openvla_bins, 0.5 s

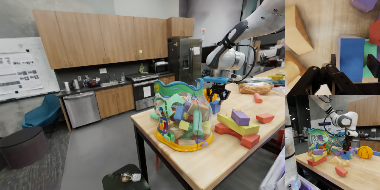R 491 53 772, -6 98 21, -55 -21 81, 56. Camera 400, -10 -95 -30

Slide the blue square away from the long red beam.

127 128 128 128 127 128 6
